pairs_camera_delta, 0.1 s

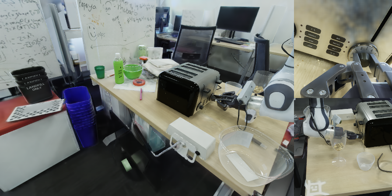R 381 0 803, -64 -18 75, 66 -63 41, 22. Camera 468, 3 -84 -54

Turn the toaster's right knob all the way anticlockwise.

position x=+1 y=-1 z=+1 rotation rx=+14.2 ry=+4.3 rz=-19.7 grip=-22
